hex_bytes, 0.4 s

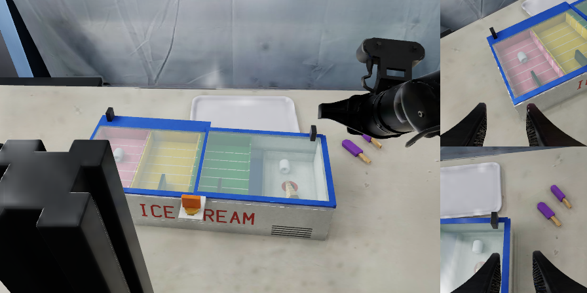R 218 369 479, 0 68 73, 100 5 -5, 25. L -280 364 383, 22 56 80, 86 28 -43, 32. Camera 592, 0 66 75, 100 0 0

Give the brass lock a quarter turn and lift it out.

84972CA997A76B4815C1E8F28E68C466C709973AE8
